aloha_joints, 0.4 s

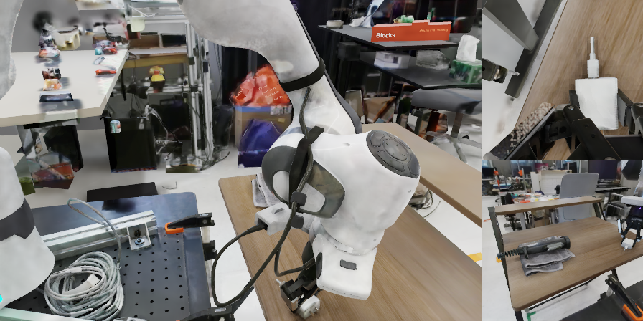R joints -6 34 -8 -121 27 138 25, 498 -87 0, -15 29 -94, 88 47 0, 39. Camera 328 -527 497, 13 89 -44, 99 -14 0
[-0.113, 0.586, -0.141, -2.104, 0.470, 2.415, 0.445, 0.44]

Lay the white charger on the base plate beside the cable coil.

[-0.100, 0.521, -0.157, -2.127, 0.448, 2.375, 0.469, 0.00]
